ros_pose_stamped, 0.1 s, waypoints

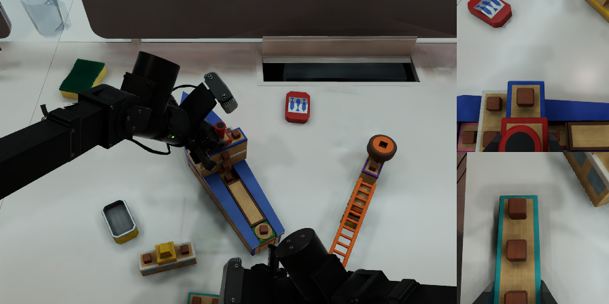R 182 -16 16, 7 69 -72, 100 -7 2, 31. L 438 23 127, 33 -62 -72, -87 -49 2, 31. Camera -3 -8 719, 57 2 -82, 3 -100 0
right_pose: {position: {x: 0.1823, y: -0.0165, z: 0.0161}, orientation: {x: -0.675, y: -0.634, z: -0.282, w: 0.248}}
right_gripper: {position: 0.0311}
left_pose: {position: {x: 0.4382, y: 0.0233, z: 0.1271}, orientation: {x: 0.801, y: -0.465, z: 0.321, w: 0.197}}
left_gripper: {position: 0.0305}

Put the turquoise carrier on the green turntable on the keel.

right_pose: {position: {x: 0.1822, y: -0.0166, z: 0.0159}, orientation: {x: -0.676, y: -0.634, z: -0.279, w: 0.251}}
right_gripper: {position: 0.0000}
left_pose: {position: {x: 0.4284, y: 0.0334, z: 0.1039}, orientation: {x: 0.824, y: -0.461, z: 0.274, w: 0.182}}
left_gripper: {position: 0.0000}
